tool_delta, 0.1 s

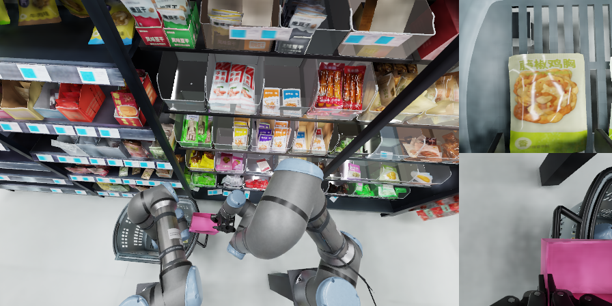R -41 1077 199, -28 95 -16, -96 -27 6, 5. L -321 1554 232, -1 98 -19, -100 0 6, 88. Camera 1622, 1 86 52, 100 -1 0

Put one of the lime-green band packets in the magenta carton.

R500500500500500500495 L499500506500500500487
